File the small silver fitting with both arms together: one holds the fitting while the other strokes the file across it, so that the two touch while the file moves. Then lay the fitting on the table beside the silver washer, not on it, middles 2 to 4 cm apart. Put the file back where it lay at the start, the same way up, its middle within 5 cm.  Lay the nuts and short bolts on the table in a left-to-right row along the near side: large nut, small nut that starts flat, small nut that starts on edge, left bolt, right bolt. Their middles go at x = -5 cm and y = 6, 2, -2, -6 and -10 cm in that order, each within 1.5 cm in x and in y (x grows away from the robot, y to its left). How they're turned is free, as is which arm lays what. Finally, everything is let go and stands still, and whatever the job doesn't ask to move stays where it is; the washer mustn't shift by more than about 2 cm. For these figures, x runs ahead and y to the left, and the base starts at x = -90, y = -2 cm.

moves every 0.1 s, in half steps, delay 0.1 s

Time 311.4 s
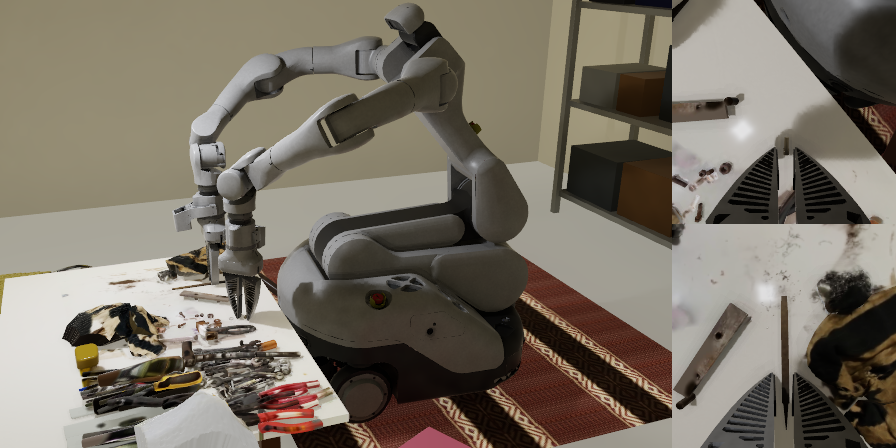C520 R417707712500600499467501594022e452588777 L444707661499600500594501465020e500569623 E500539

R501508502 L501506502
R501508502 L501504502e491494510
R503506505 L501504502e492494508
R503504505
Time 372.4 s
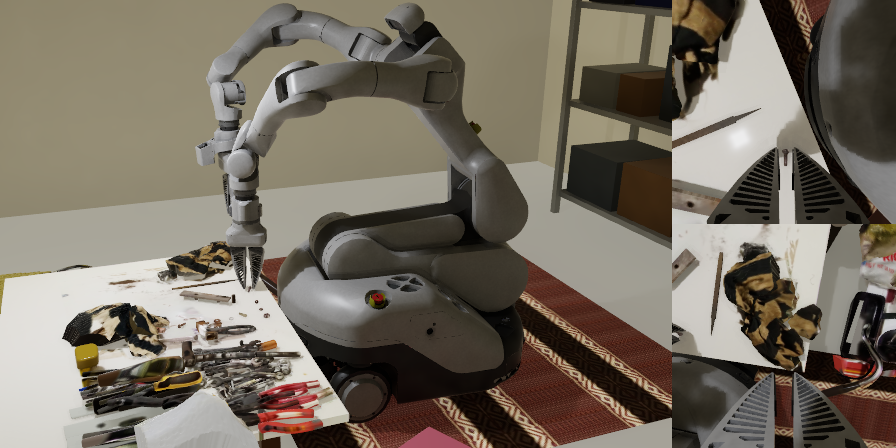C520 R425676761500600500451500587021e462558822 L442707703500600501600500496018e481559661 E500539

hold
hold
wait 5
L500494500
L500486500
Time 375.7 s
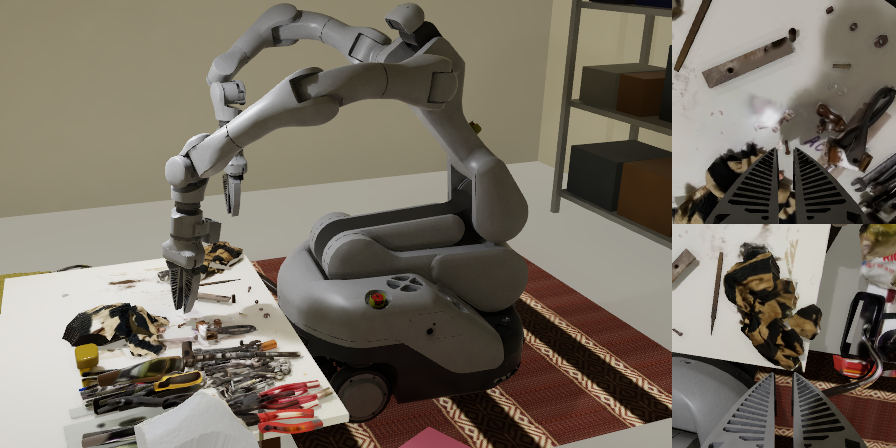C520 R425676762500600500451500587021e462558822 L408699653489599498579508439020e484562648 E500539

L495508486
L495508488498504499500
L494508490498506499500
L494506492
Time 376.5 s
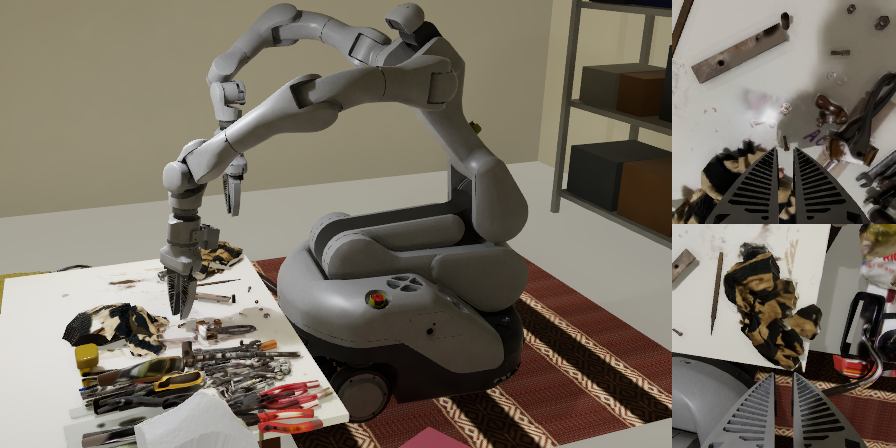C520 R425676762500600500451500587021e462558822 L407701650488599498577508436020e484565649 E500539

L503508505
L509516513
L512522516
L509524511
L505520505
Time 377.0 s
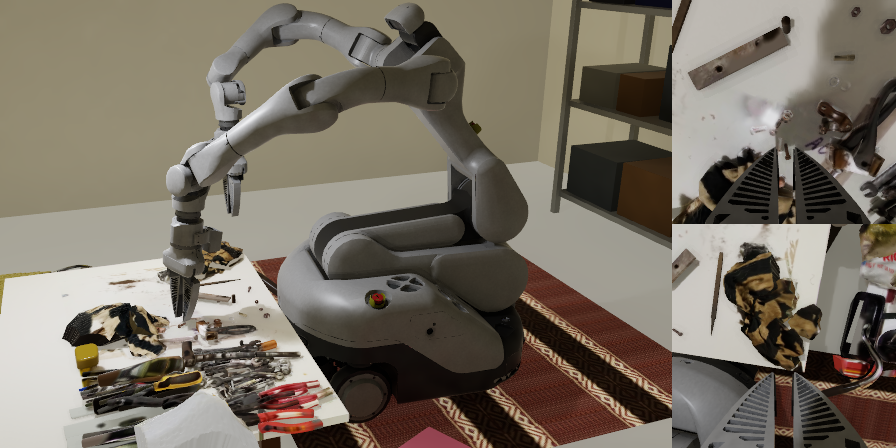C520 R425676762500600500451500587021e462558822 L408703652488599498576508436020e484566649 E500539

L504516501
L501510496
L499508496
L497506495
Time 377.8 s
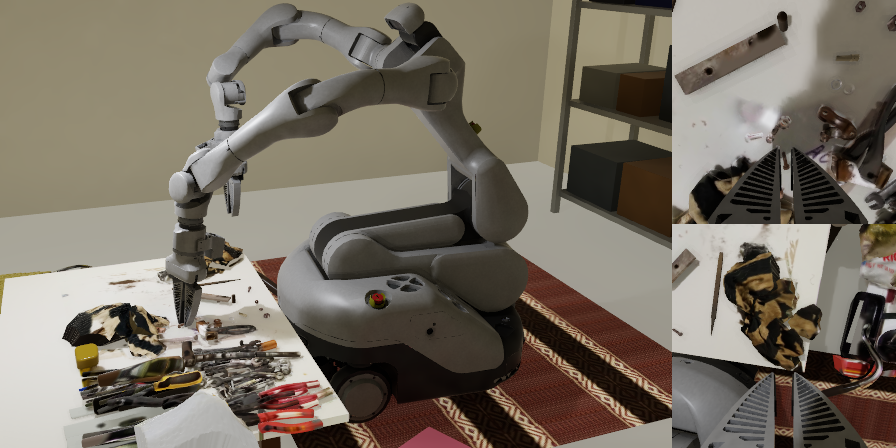C520 R425676762500600500451500587021e462558822 L409708653488599498576508435014e483568650 E500539

L498500499500498500495
L500500500
hold
L502494501
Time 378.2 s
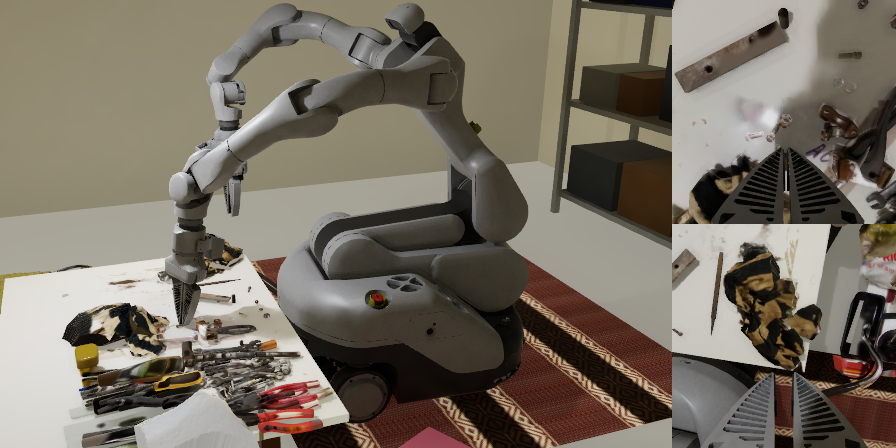C520 R425676761500600500451500587021e462558822 L409708653488599498576508436004e483568650 E500539

L502486501
L500472500
L499462498
L499456498
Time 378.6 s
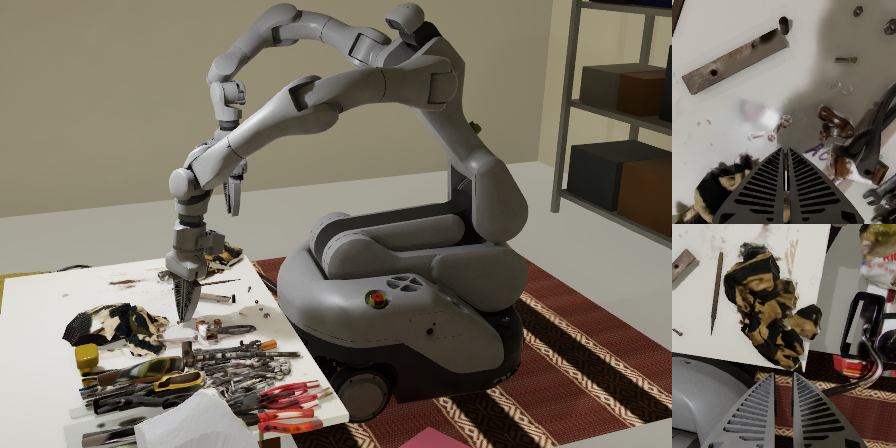C520 R425676761500600500451500587021e462558822 L409705653488599498576508436004e484566649 E500539

L499454498
L499470498
L499486498
hold
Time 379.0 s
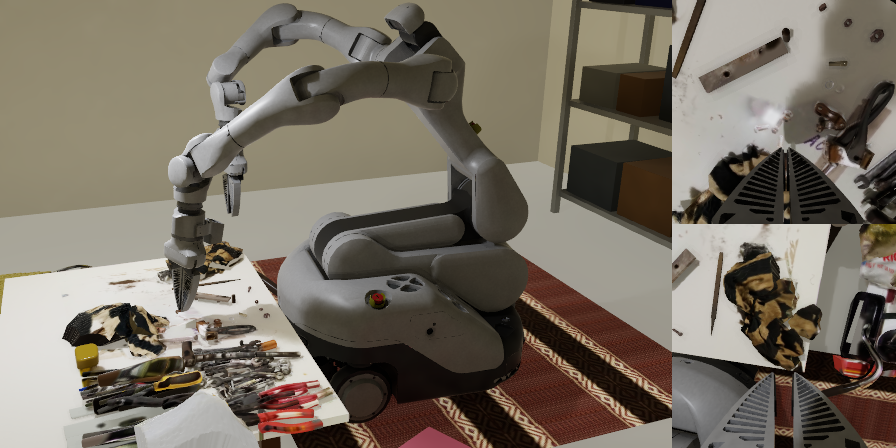C520 R425676761500600500451500587021e462558822 L409698653487599498576509436004e485560647 E500539

hold
hold
L521496522501492498497
L540496544501486496497
L532496534501488496497
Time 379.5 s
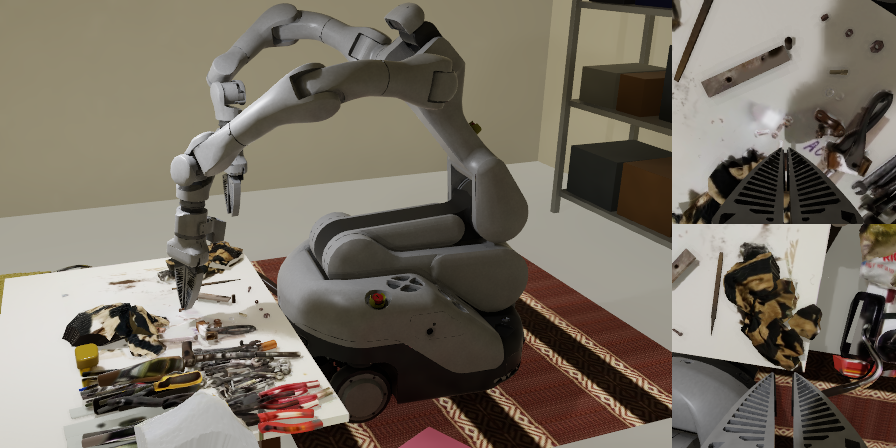C520 R425676761500600500451500587021e462558822 L412698656489599498578508439004e485559647 E500539

L532494534501488496497
L541494546501484496497
L547492556503482497497
L530492535501488498497e507488489
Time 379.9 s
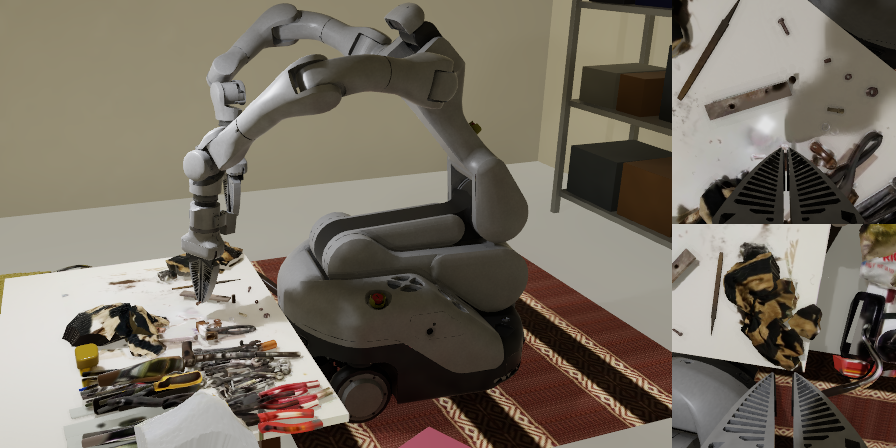C520 R425676761500600500451500587021e462558822 L420698665492600498585506447004e486554646 E500539

L530494535501488498497
L542498543501484496497
L552496553501482496497
L529494537501488498497
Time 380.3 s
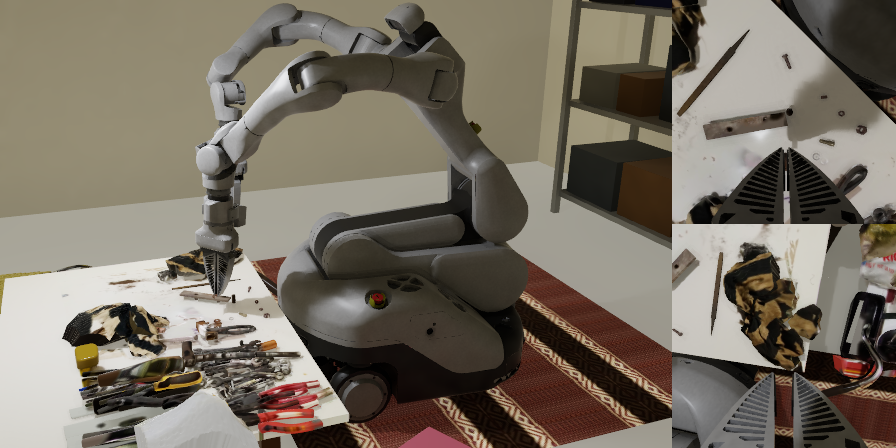C520 R425676761500600500451500587021e462558822 L428697673495600499590504457004e487552645 E500539

L531496538501490498497
L539498548503486497497
L547498556503482497497
L532500536501488498497
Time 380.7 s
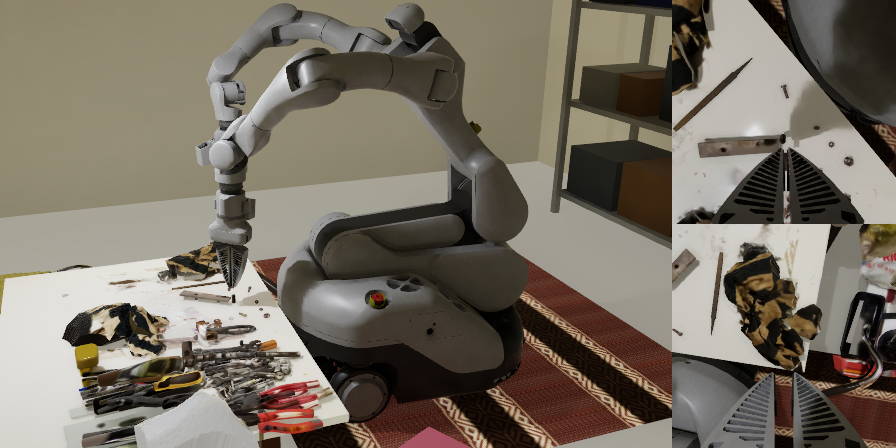C520 R425676761500600500451500587021e462558822 L436696682497600500594503466004e487551646 E500539

L532512534501490498497
L535522541501490496497e493528502
L539524540501490496497e491532502
L535524530501492496497
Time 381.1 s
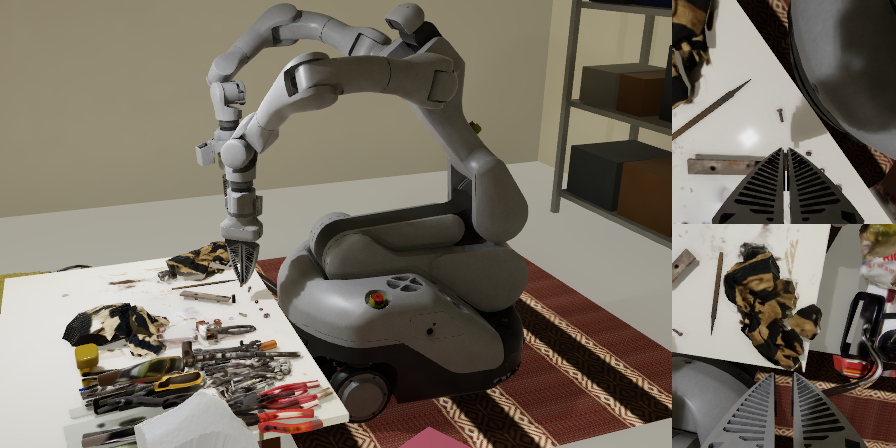C520 R425676761500600500451500587021e462558822 L441697689498600500596502473004e486552647 E500539

L521516520
L509518511
L504522507
L501522504
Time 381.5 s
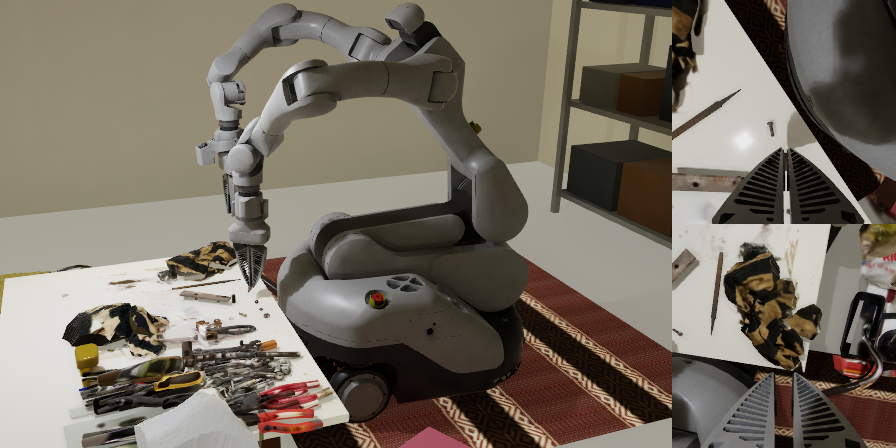C520 R425676761500600500451500587021e462558822 L446701693500600501597500477004e485556647 E500539

L498520499
L498516499
L498514501
L496514501
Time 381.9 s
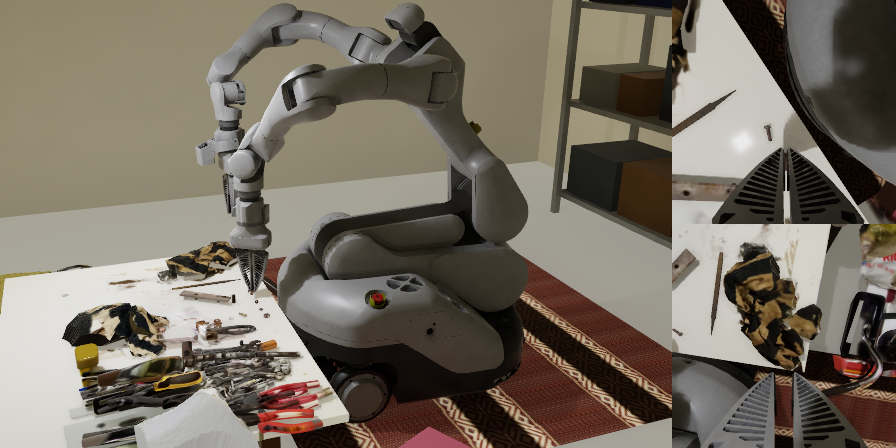C520 R425676761500600500451500587021e462558822 L446705693500600501597500477004e485559648 E500539

L496512499
L496510499
L496508501
L496506501499498502518
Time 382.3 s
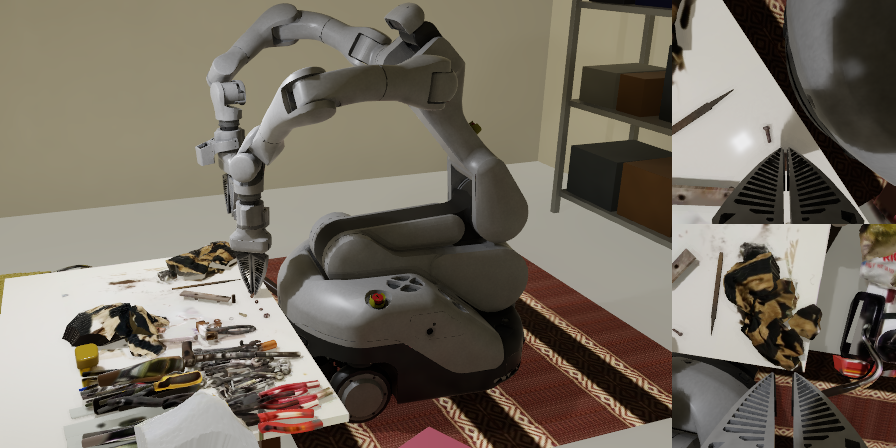C520 R425676761500600500451500587021e462558822 L446707693500600500597500477004e484560648 E500539

L496504501499498502518
L498502501500500500515
hold
hold
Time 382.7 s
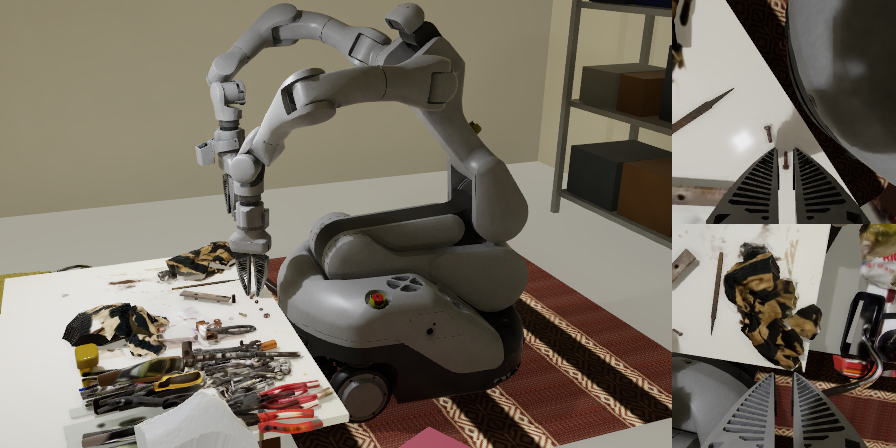C520 R425676761500600500451500587021e462558822 L446707693500600500597500478019e484561649 E500539

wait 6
L500492500
L500486500
L501462498
L501442496
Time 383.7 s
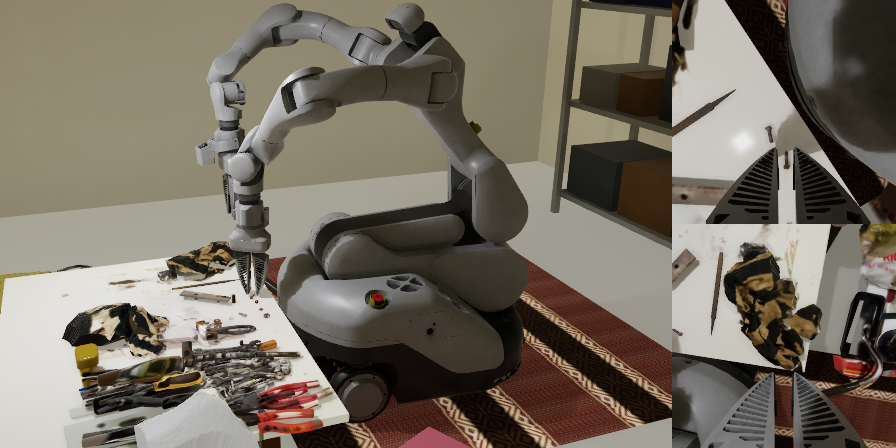C520 R425676761500600500451500587021e462558822 L446705694500600500597500477020e485559648 E500539

L500432477499486502500
L502432461499474502500
L501444442499468502500
L501456434500466500500
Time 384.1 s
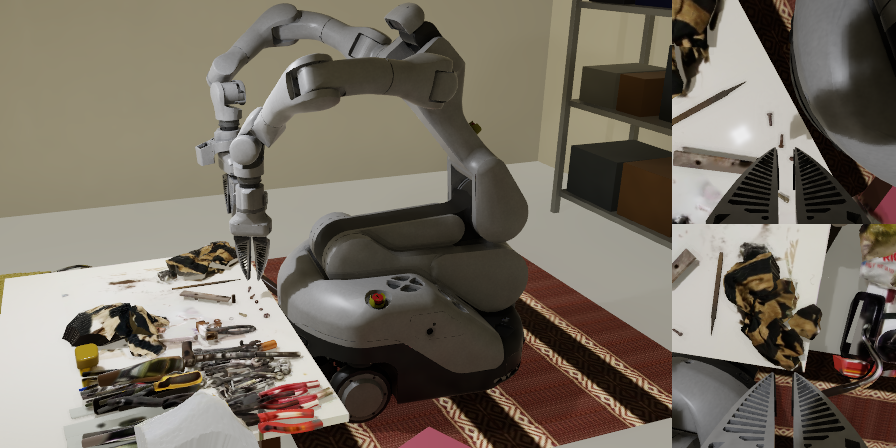C520 R425676761500600500451500587021e462558822 L447693689500600501599500488020e488552643 E500539

L502474453500478500500
L502478453499478502500e526502457
L508476440500470500500e533504449
L512488449498476499500
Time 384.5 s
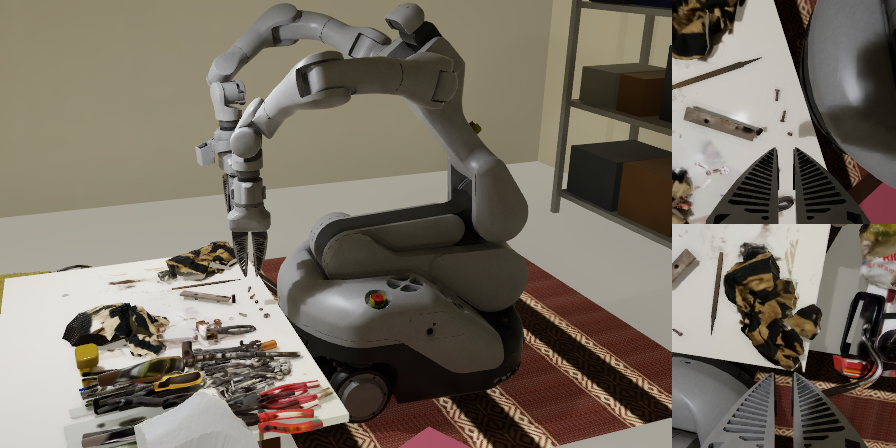C520 R425676761500600500451500587021e462558822 L447688680499600501600501504020e493549635 E500539

L511488451500476500500
L510482441500470500500
L505486450500476500500
L504486455500480500500
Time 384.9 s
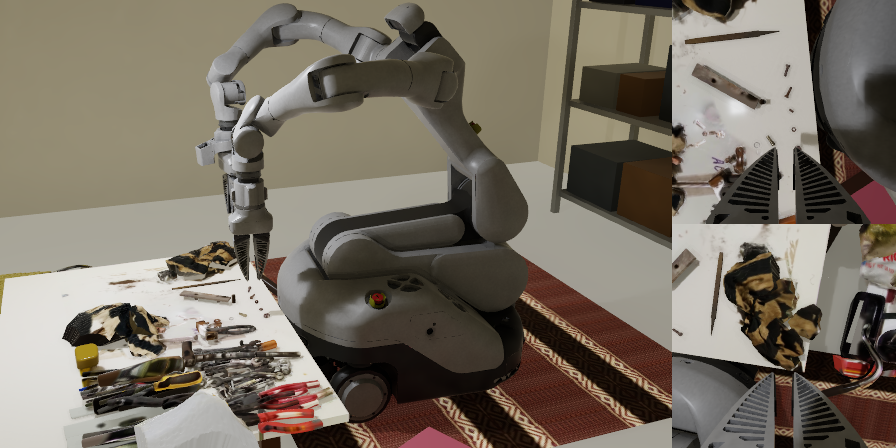C520 R425676761500600500451500587021e462558822 L449685667500600500597500525020e500550627 E500539

L508484456500478500500
L504484454500478500500
L504490470500486500500
L502490476500488500500
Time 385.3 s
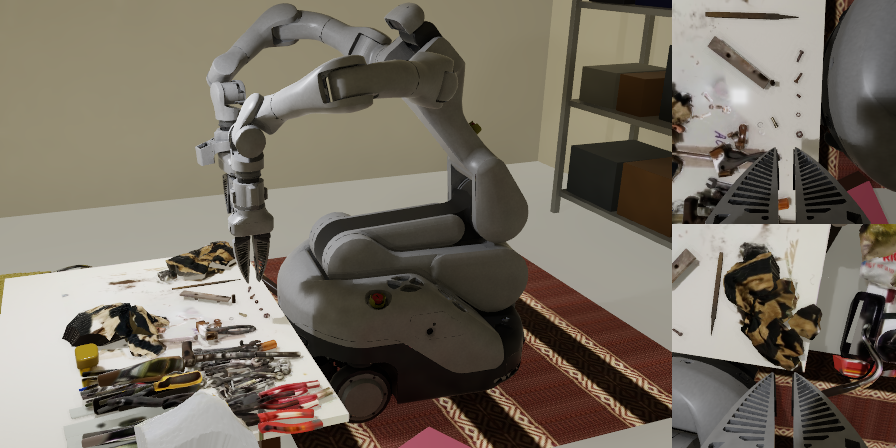C520 R425676761500600500451500587021e462558822 L450682660500600500593500537020e504549622 E500539

L502490476499488502500e509484496
L501492475499488502500e509482498
L493488479499492502500
L496492484500492500500
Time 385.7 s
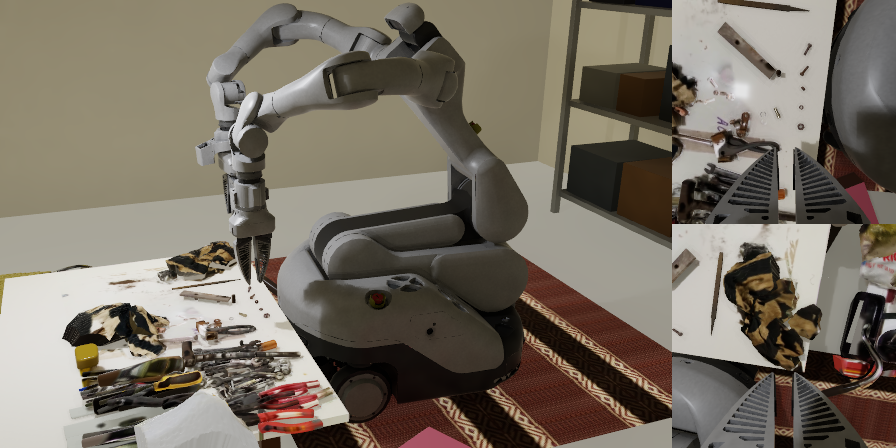C520 R425676761500600500451500587021e462558822 L450681655500600500590500544020e506547621 E500539

L501494488500494500500
L504496486498494499500
L502494486500494500500
L501494488500494500500e503482503
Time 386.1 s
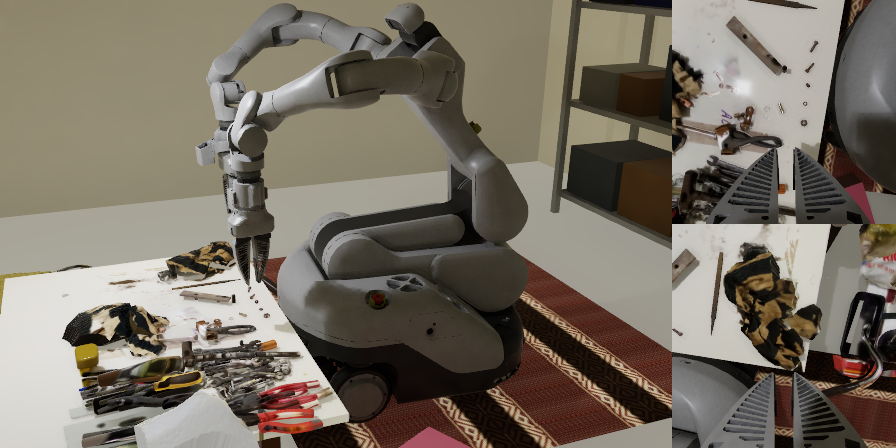C520 R425676761500600500451500587021e462558822 L451680653500600500588500548020e507546621 E500539

L500496492e500480508
L492492498
L496496499
hold
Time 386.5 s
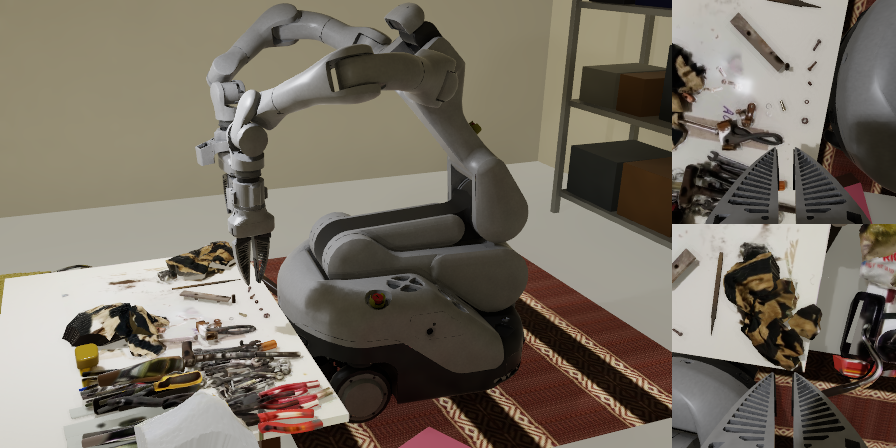C520 R425676761500600500451500587021e462558822 L451680652500600500587500550020e507544621 E500539

hold
hold
hold
hold
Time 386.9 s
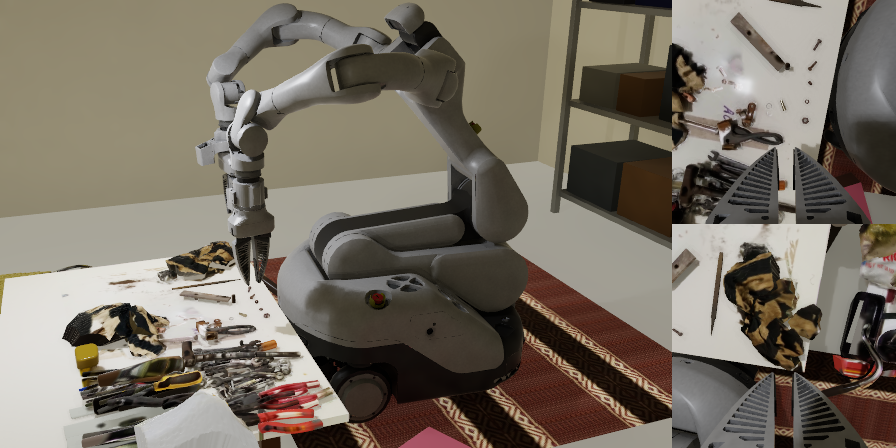C520 R425676761500600500451500587021e462558822 L451680651500600500587500550020e507544621 E500539

hold
hold
hold
hold
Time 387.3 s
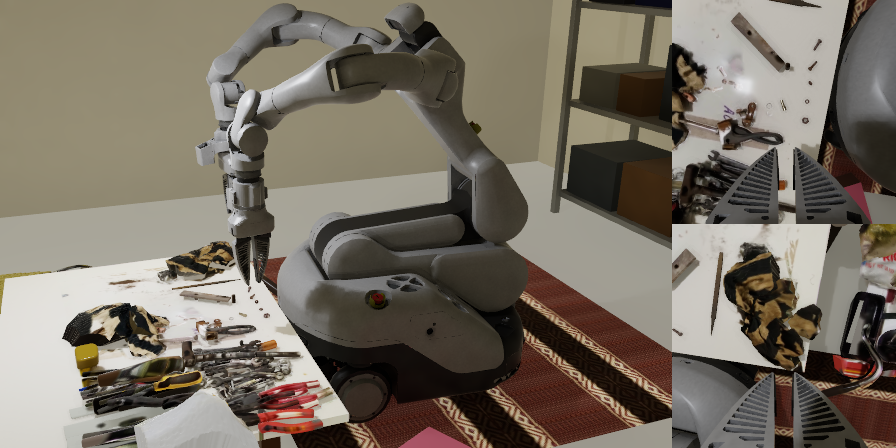C520 R425676761500600500451500587021e462558822 L451680651500600500587500550020e507544621 E500539

hold
hold
hold
hold
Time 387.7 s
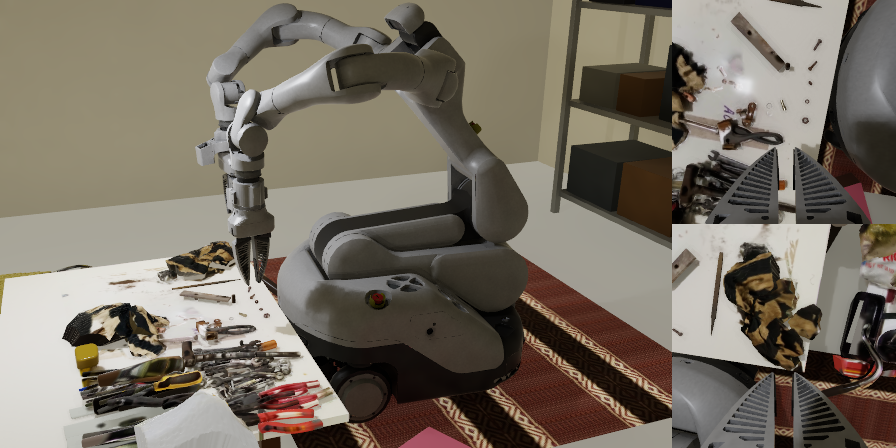C520 R425676761500600500451500587021e462558822 L451680651500600500587500550020e507544621 E500539

done
